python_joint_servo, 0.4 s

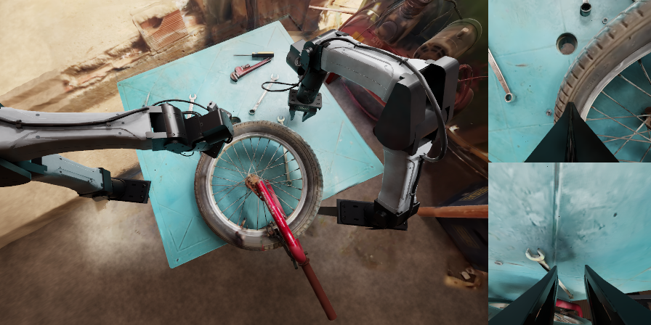R joints 35 132 108 -77 -10 37, 312 -178 37, -25 4 -97, -7 -100 -2, 38. L joints -69 103 75 -48 -15 -42, 181 92 85, 33 -11 -94, -41 -91 -3, 0. Camera -11 -45 632, 23 7 -97, 10 -99 -5
right.servo_j([0.602, 2.310, 1.889, -1.343, -0.179, 0.651])
right.gripper.move(0.038)
left.servo_j([-1.196, 1.803, 1.306, -0.834, -0.265, -0.734])
left.gripper.move(0.000)

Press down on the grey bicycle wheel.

right.servo_j([0.661, 2.216, 1.833, -1.314, -0.082, 0.677])
left.servo_j([-1.198, 1.817, 1.302, -0.829, -0.240, -0.733])
